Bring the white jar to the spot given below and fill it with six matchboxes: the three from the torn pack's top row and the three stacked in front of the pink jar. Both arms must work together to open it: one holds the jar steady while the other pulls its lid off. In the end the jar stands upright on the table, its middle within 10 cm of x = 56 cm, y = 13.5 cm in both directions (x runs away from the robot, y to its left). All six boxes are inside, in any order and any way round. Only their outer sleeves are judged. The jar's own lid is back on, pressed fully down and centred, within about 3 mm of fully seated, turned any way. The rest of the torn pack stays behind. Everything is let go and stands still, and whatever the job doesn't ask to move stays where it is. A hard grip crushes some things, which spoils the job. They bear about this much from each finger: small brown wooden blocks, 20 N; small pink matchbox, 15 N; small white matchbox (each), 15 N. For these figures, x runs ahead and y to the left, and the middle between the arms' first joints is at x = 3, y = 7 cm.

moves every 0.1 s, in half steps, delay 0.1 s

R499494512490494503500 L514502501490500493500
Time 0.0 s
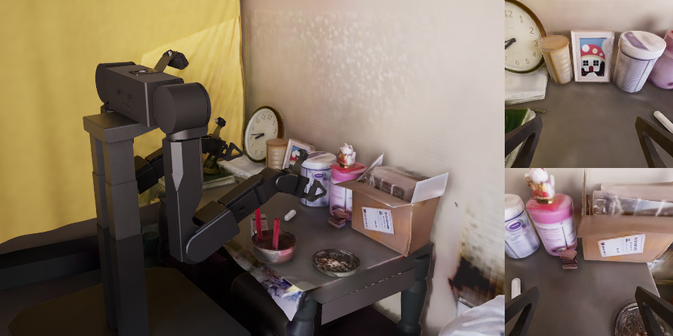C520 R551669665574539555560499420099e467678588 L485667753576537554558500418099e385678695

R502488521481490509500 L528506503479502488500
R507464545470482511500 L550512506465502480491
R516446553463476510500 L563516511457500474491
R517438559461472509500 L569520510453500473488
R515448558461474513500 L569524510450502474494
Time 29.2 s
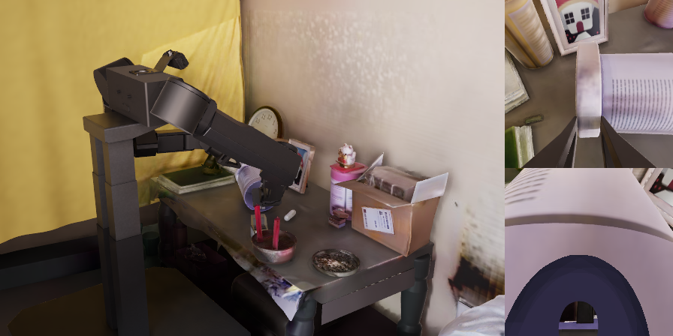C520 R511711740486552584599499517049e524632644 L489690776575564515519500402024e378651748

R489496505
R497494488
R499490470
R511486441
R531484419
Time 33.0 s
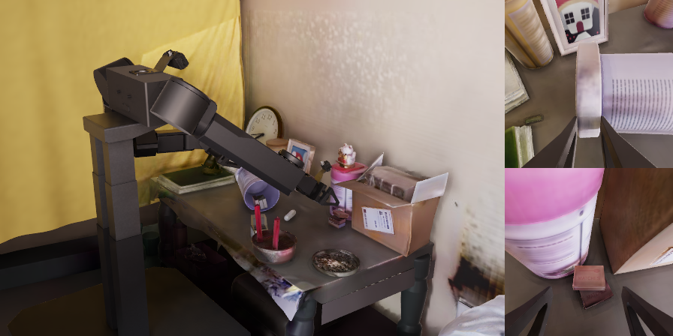C520 R574700707577558526538491408071e528635633 L489690776575564515519500402024e378651748

R522546494
R518536496
R517532497
R515530496
R515532496
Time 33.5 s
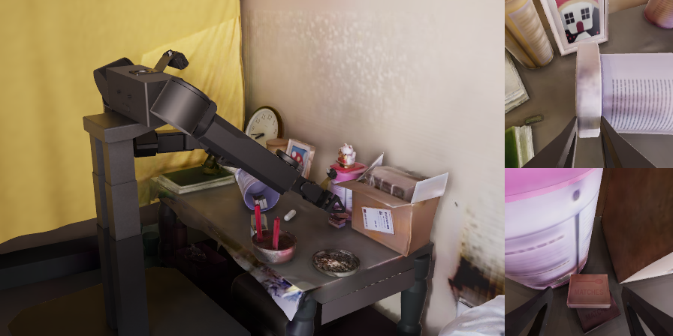C520 R579707708577558525538490408071e525637638 L489690776575564515519500402024e378651748

R507522493
R501514491
R497508493
R496508495
R496508495
R496508495
R498508496
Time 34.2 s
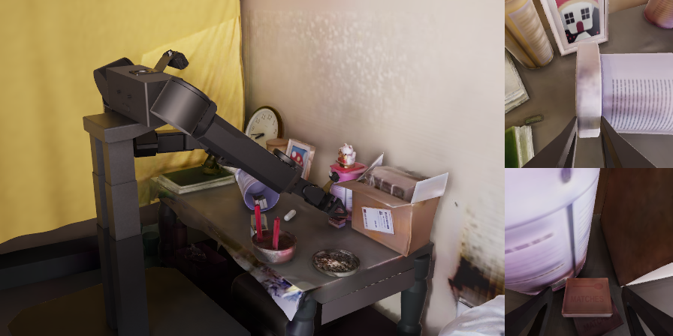C520 R580709708577559524537490408071e523637640 L489690776575564515519500402024e378651748

R500504497
hold
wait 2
R500500500500500500495
R500500500500500500495
R500500500500500500492
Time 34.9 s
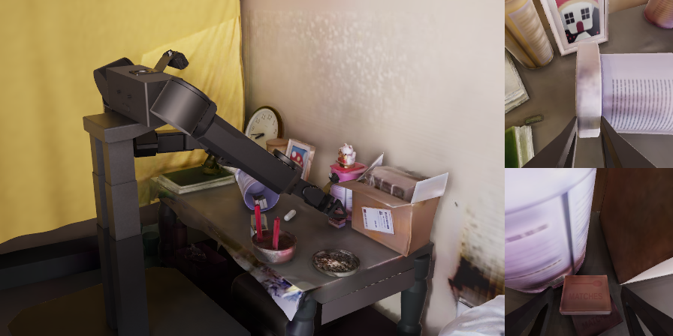C520 R580710708577559524537490408066e523638640 L489690776575564515519500402024e378651748

R500500500500500500492
R500500500500500500492
R500500500500500500492
R500500500500500500492
R500500500500500500492
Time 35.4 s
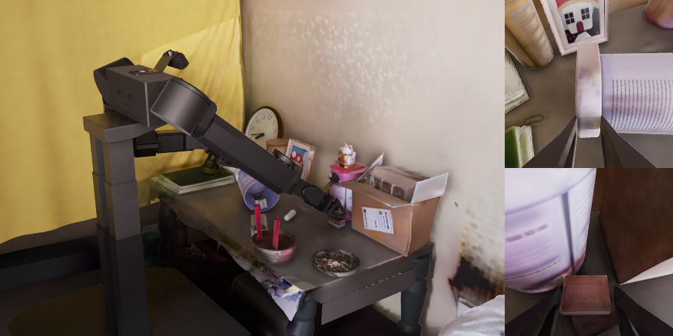C520 R580710708577559524537490407051e523638640 L489690776575564515519500402024e378651748

R500500500500500500493
R500500500500500500495
hold
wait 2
R492484497500500500507
R484468495
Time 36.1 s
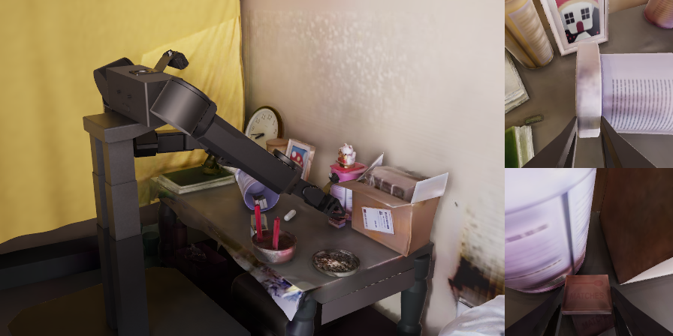C520 R580709707578559522535489407047e524637638 L489690776575564515519500402024e378651748

R463450500
R452440498503494500500
R430442508506482499500
R415450515506472499500
R408474525506454499500
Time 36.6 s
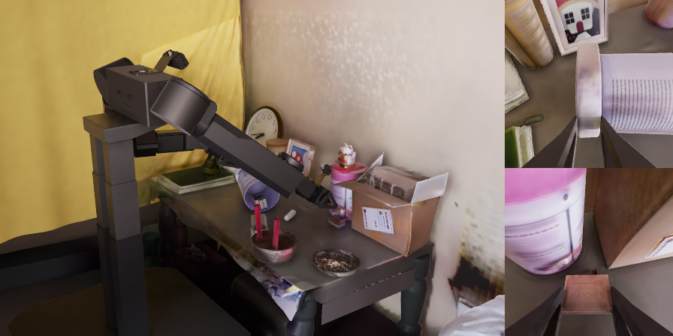C520 R568698704576559527539491409047e529636629 L489690776575564515519500402024e378651748

R410498529506442502500
R416514521504440501500
R422514515504442498500
R424514516503442500500
R423512518504442501500
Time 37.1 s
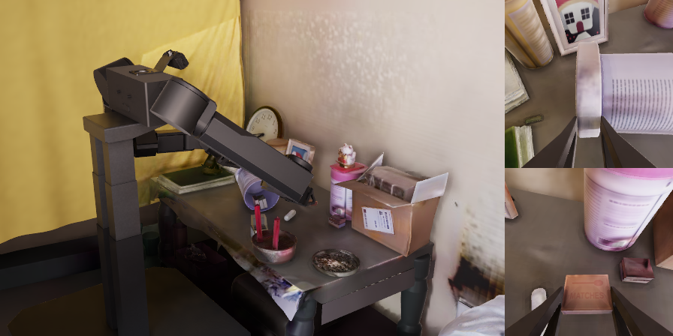C520 R547701711550559564580497439047e533634619 L489690776575564515519500402024e378651748

R430508518507444497500
R436506520505444496500
R440502521505444496500
R452500522506446495500
R459506519506446492500
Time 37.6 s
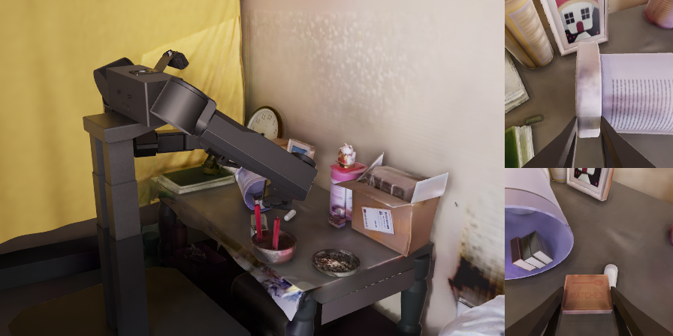C520 R524704717508554584599504488047e534632618 L489690776575564515519500402024e378651748

R456512520504446491500
R457520516503462492500
R454524516502478494500
R471518506500488497500
R489508502500494497500
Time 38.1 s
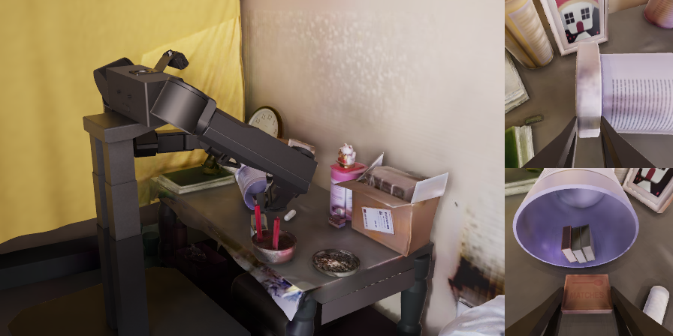C520 R514707720486550585599501516047e534630624 L489690776575564515519500402024e378651748

R500506497
R498506496
R498506496
R496506495
R500504497
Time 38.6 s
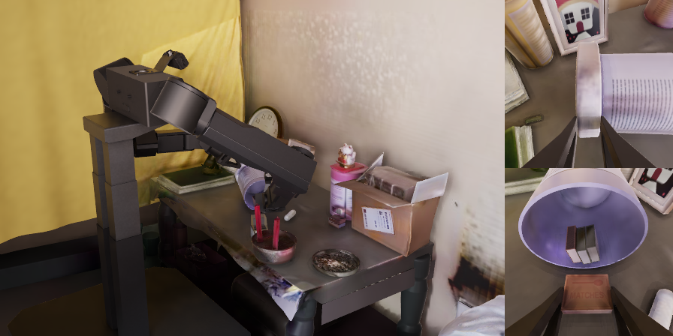C520 R513708720485551585599501517047e534630625 L489690776575564515519500402024e378651748

hold
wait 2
R494506523
R488510543498498499500
R482510559
R482508556
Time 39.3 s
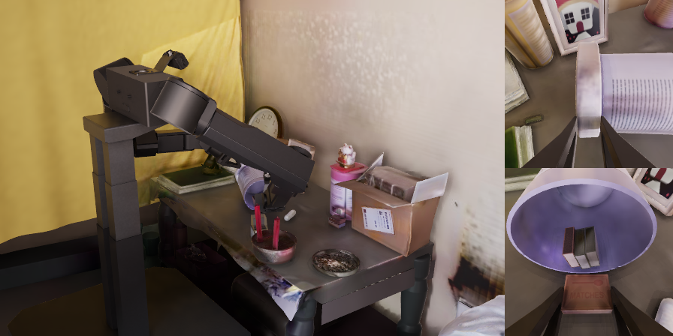C520 R511709726484551585598499519047e531631630 L489690776575564515519500402024e378651748

R494508550
R499506549
R495504548
R490502547
R496500536
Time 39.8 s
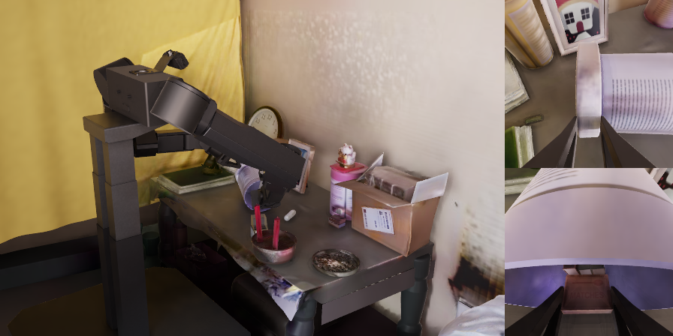C520 R509711737484552584598498520047e526632641 L489690776575564515519500402024e378651748

R500498527
R502498514
R501498508
R498496506502502504514
R496496505502502504508
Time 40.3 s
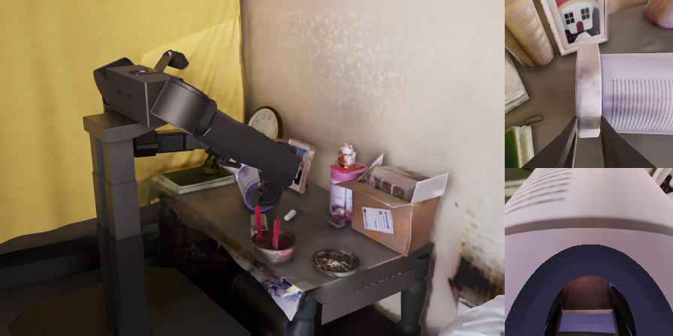C520 R509712740485552584598497519051e524633644 L489690776575564515519500402024e378651748

R496496505
R494496505
R495498504
R496498502
hold
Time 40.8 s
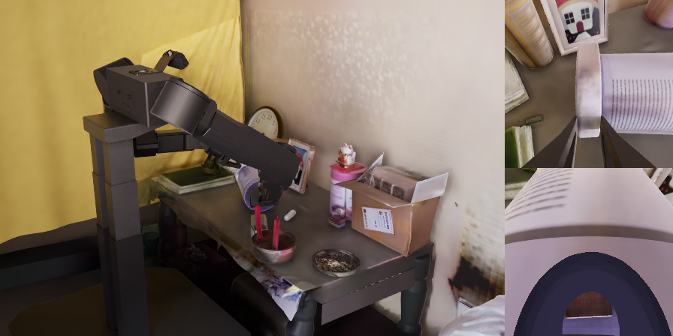C520 R509711740485552584598499518055e524633643 L489690776575564515519500402024e378651748

R503494485
R505492469
R511486441
R526482420
R541472416496508499508
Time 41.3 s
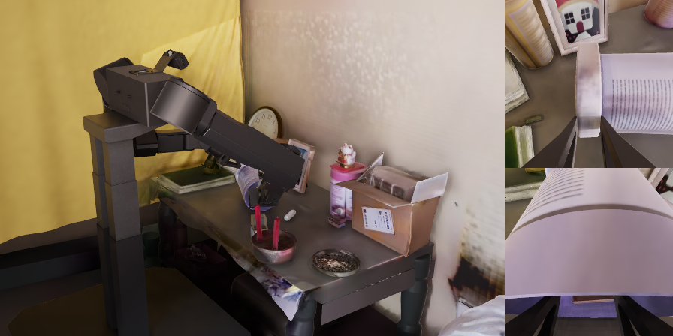C520 R510710732485551585599501517055e528632636 L489690776575564515519500402024e378651748

R545464424494514501508
R557448438496524502505
R579438446494534501500
R591436450494540501509
R595442450493542503509
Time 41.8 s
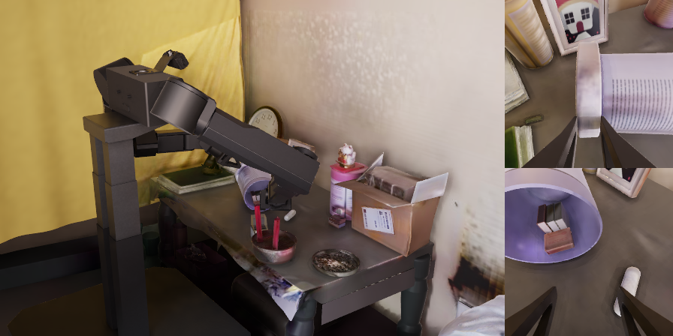C520 R527704714507559580599503489066e536628618 L489690776575564515519500402024e378651748

R596456453493542503506
R602464458492544501500
R608478460490546500500
R613486463490546500500
R616496463490548500500
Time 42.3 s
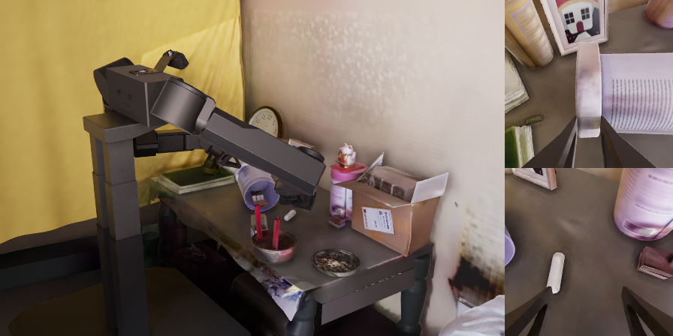C520 R549701703533568565587504451071e539625609 L489690776575564515519500402024e378651748

R623500460488550499500
R592500472491536499500
R557496489496522499500
R528492498498510499500
R518490503
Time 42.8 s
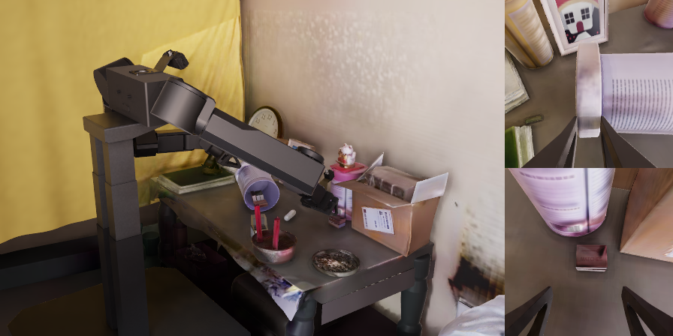C520 R567703696549573549570500429071e539625610 L489690776575564515519500402024e378651748

R512488504
R512488504
R511488505
R509488504
R509488504
R508490503
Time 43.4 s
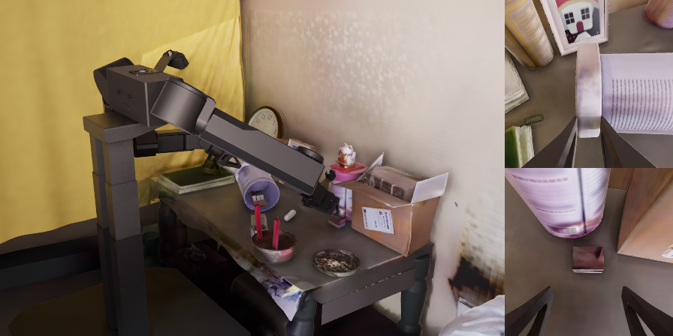C520 R568702696549572548570500429071e539625611 L489690776575564515519500402024e378651748

R503494502
hold
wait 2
R510516507
R518534516500498500500
R523546516
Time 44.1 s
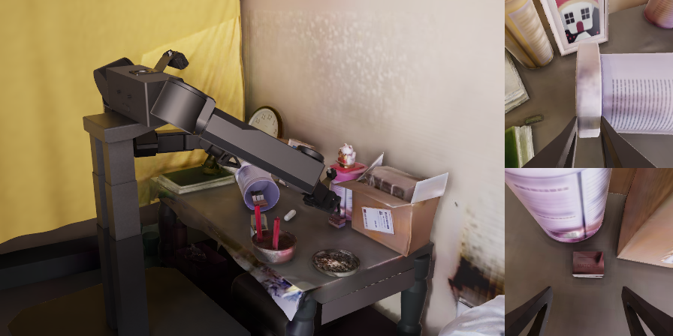C520 R570703699549571550571500430071e538625613 L489690776575564515519500402024e378651748

R521552508497500500500
R520550502
R517554497
R509554494
R504550495
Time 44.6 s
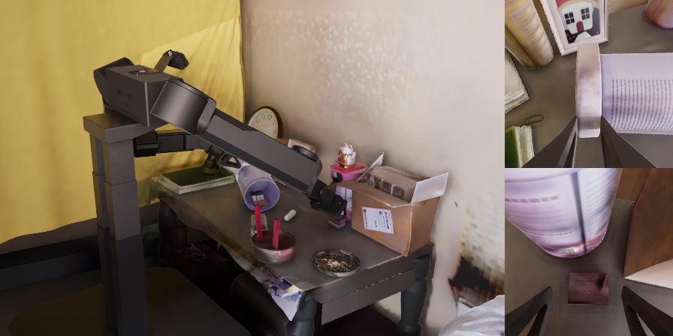C520 R576710704549570551572500430071e536628621 L489690776575564515519500402024e378651748

R504546495
R504544495
R499536492
R494528488
R491522489
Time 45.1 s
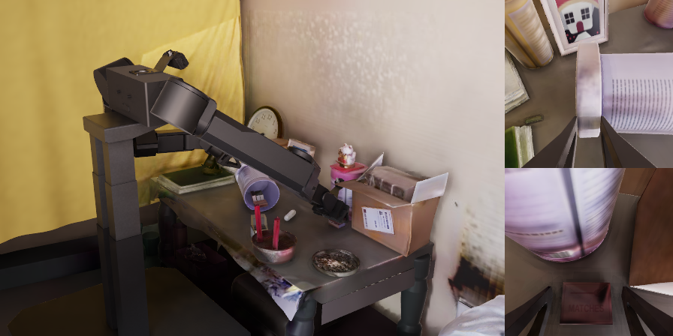C520 R578714705550571550571500430071e533631626 L489690776575564515519500402024e378651748

R488520489
R487520491498500503495
R487520491498500503495
R489516492499500502492
R494508495499500502492
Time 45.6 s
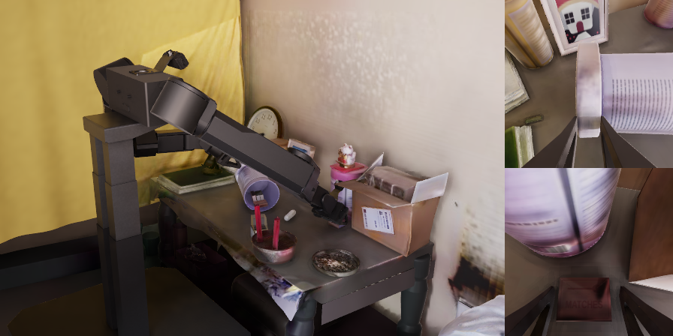C520 R577716704550571550571500430064e533631626 L489690776575564515519500402024e378651748

R497502500502500501492
R502498501500500500492
R500500500500500500492
R500500500500500500492
R500500500500500500492
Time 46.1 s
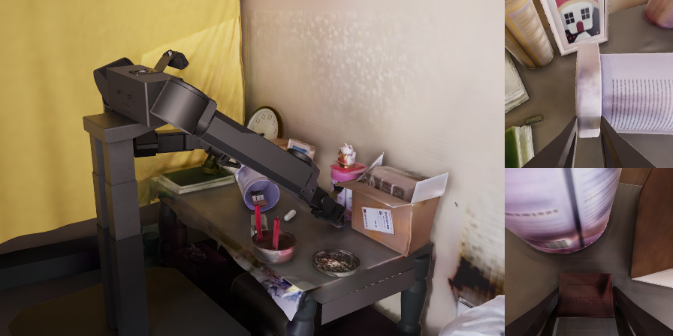C520 R577716704549571550571500430048e533632625 L489690776575564515519500402024e378651748

R500500500500500500495
hold
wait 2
R495482494500500500507
R489466487
R471444479
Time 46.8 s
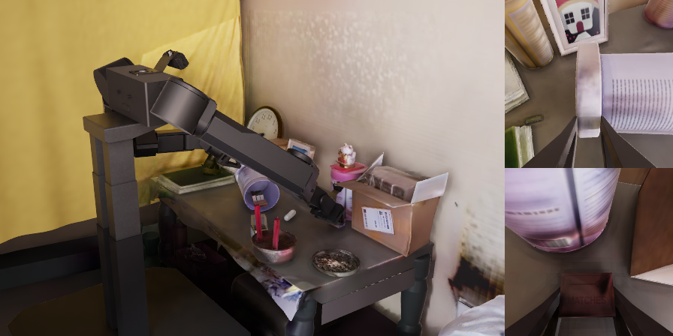C520 R574715703549572549571500429047e534631622 L489690776575564515519500402024e378651748

R466436465
R441432482508484499500
R420438501511472498500
R398462532512456497500
R392482553516444495500
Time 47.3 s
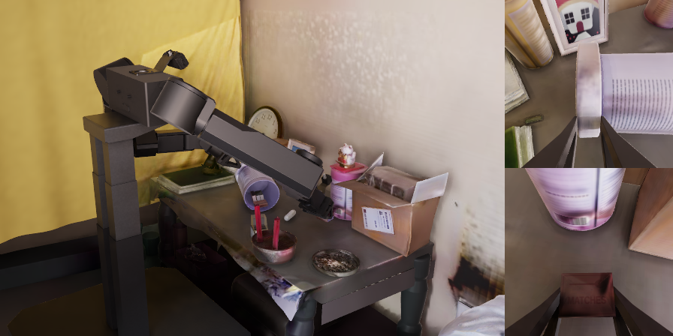C520 R559705698542570559580502441047e538627610 L489690776575564515519500402024e378651748

R397494557516444495500
R401498552515446493500
R397498557515444493500
R396500558514444495500
R409498558513448492500
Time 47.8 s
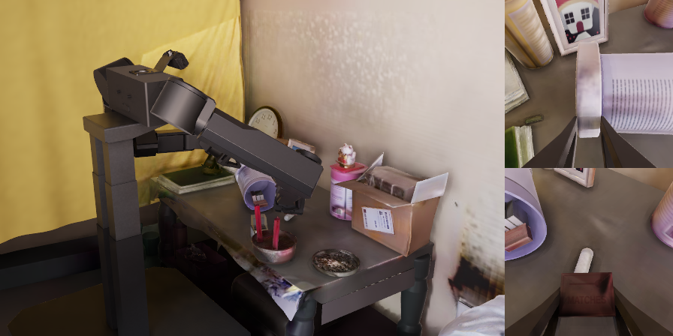C520 R529706711505558581599506489047e537628614 L489690776575564515519500402024e378651748

R420496556515448489500
R433508541511462491500
R445524525505480494500
R474518508501492496500
R493512500
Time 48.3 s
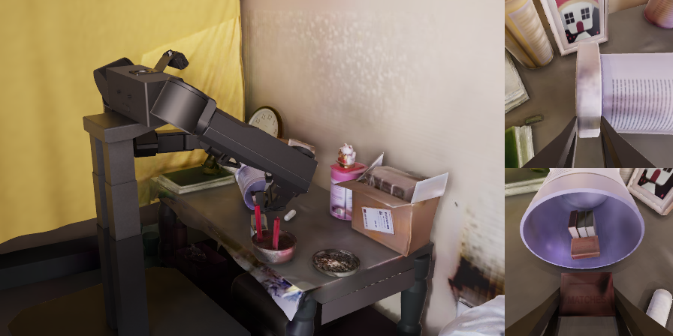C520 R513707720484550585598501518047e534630624 L489690776575564515519500402024e378651748

R502508494
R504508495
R501506496
R501506496
R501506496
R502504497
hold
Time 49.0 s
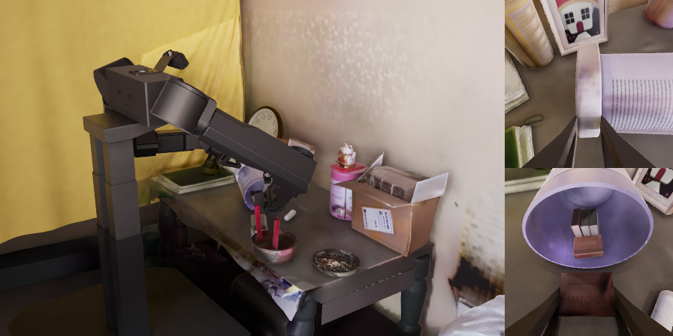C520 R513708720485551585598500518047e534630625 L489690776575564515519500402024e378651748

hold
hold
R496504522
R493506544
R487506559501498498500
R483502562
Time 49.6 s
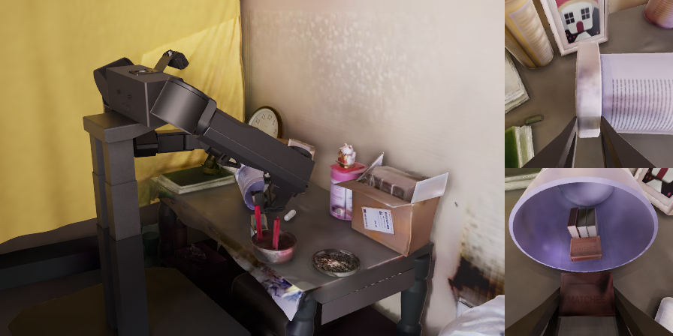C520 R511709725484551584598499519047e532631630 L489690776575564515519500402024e378651748

R493502554
R500500552
R496500549
R496496549
R498496540
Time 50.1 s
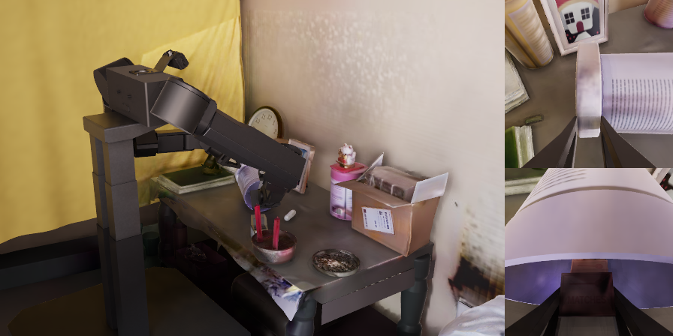C520 R509710737483551584598498521047e526632640 L489690776575564515519500402024e378651748

R502496528
R504496515
R504496508
R505496506500504503514
R504498505500504503508
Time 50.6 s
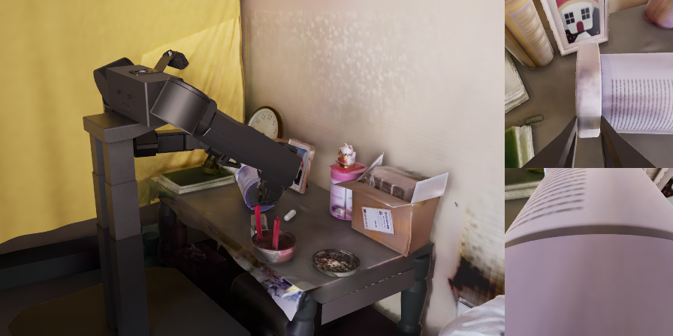C520 R508711740484551584598498520051e524633643 L489690776575564515519500402024e378651748

R503496507
R497494508
R496496505
hold
hold
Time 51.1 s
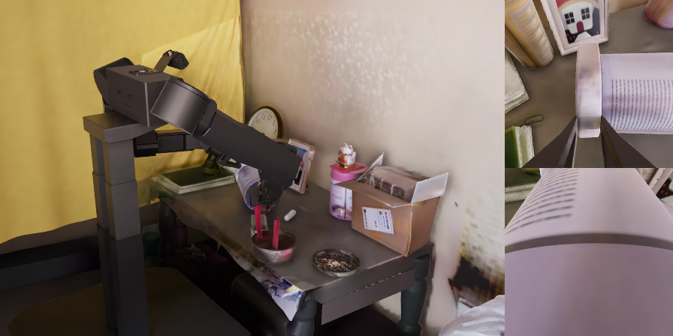C520 R509710740484551584598499519055e525632643 L489690776575564515519500402024e378651748

R502496484
R505492469
R508486441
R519482420
R519468412
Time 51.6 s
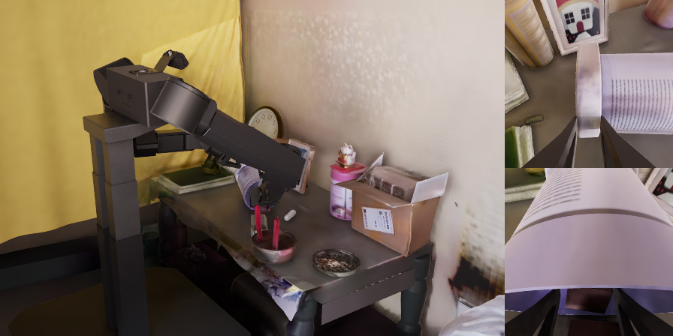C520 R510709732485551585599501517055e529631636 L489690776575564515519500402024e378651748

R511454417
R501442444506488482500
R502436470510482465500
R494448491513480455495
R486462502514476446495
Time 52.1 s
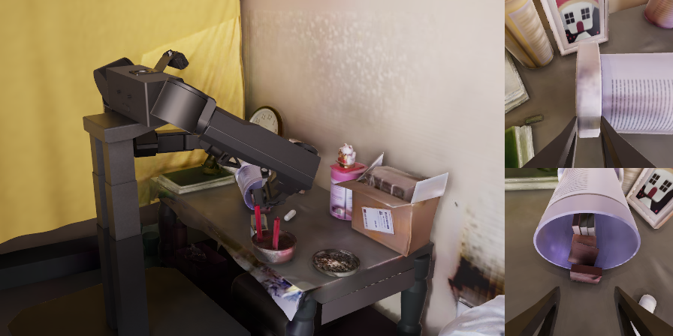C520 R513699719490549587595479523053e536626623 L489690776575564515519500402024e378651748

R483474503511476444493
R489472505512476442500
R486466512515476442492
R486468512514476443494e499492512
R485474507513476445500e500498503
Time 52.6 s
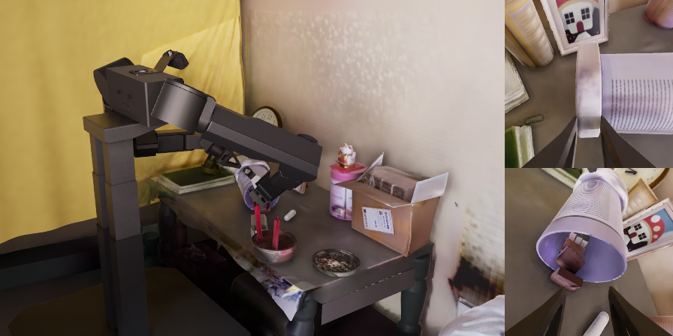C520 R511694720498542591564431534040e537622627 L489690776575564515519500402024e378651748

R494474505514480446500
R492478504514480443495
R488484503511478441495e500496507
R498472513512478442495e503496500
R513470512515486449500
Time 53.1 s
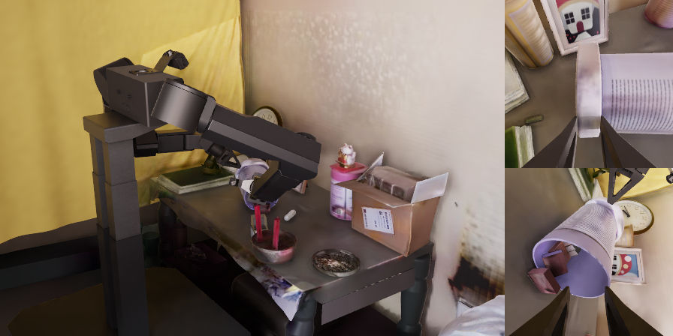C520 R508688723498530595516406530035e536622629 L489690776575564515519500402024e378651748

R511484505511488461500
R506492499504490474500
R506488505503494482500e503504485
R507486507503496492500e503506482
R509484504
